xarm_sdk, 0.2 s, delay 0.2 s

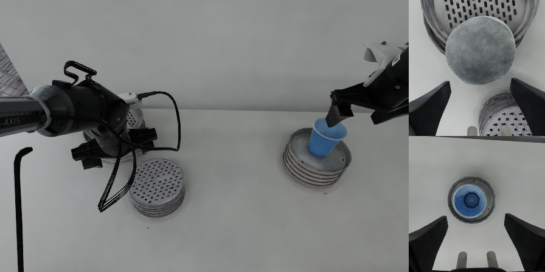R 380 -260 191, 31 3 -95, 8 -100 -1, 92. L 380 221 66, 35 13 -93, 39 -92 2, 91. Camera 23 48 496, 70 -3 -71, -1 -100 3
right.set_servo_cartesian([379.8, -260.4, 190.9, -179.6, -18.0, 4.8])
right.set_gripper_position(850)
left.set_servo_cartesian([379.9, 221.1, 65.6, 179.0, -22.0, 23.2])
left.set_gripper_position(842)

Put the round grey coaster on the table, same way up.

right.set_servo_cartesian([379.8, -260.4, 190.9, -179.5, -18.0, 4.7])
left.set_servo_cartesian([384.6, 224.9, 55.2, 179.8, -22.5, 22.5])
left.set_gripper_position(850)
